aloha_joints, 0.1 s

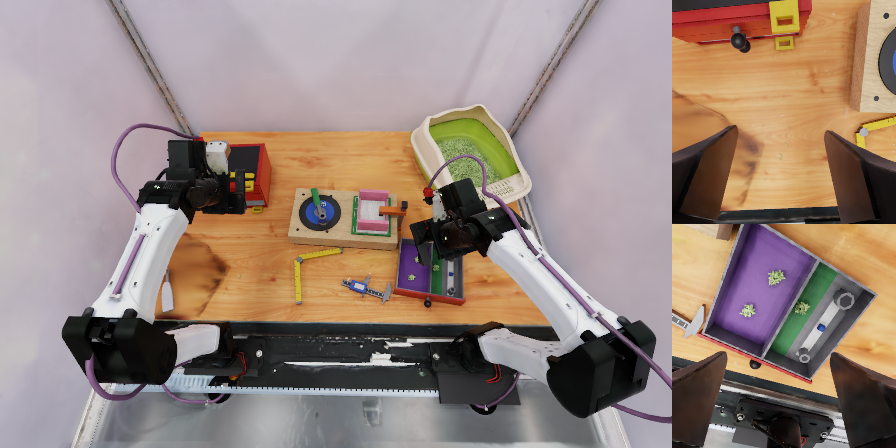R joints 20 67 55 -55 1 1, 223 -224 135, 37 12 -92, 32 -95 1, 87. L joints -1 72 68 -46 2 2, 318 296 208, 64 -4 -77, -5 -100 1, 77. Camera -115 11 854, 50 2 -86, 2 -100 -2
[-0.012, 1.254, 1.192, -0.805, 0.028, 0.029, 0.88, 0.347, 1.171, 0.967, -0.952, 0.018, 0.017, 1.00]

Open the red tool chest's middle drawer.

[0.016, 1.213, 1.070, -0.585, 0.051, 0.036, 0.74, 0.347, 1.171, 0.967, -0.952, 0.017, 0.017, 1.00]
